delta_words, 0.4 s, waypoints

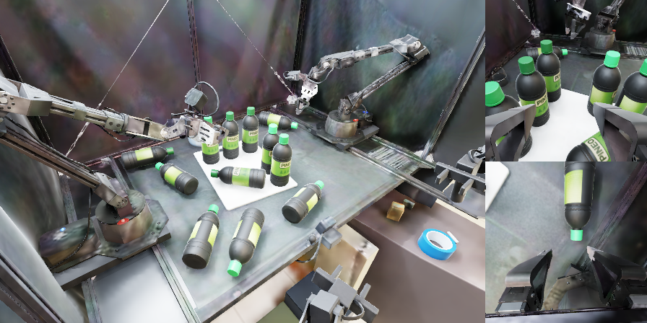R 256 476 1057, -30 94 13, 39 0 92, 56. L -76 390 714, 64 33 70, 74 -1 -67, 66. Camera 604, 0 59 81, 100 0 0

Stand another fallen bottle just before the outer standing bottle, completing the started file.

R right 7 down 36 away 22 cw 4 tipleft 1 open 1 L right 0 tipaway 0
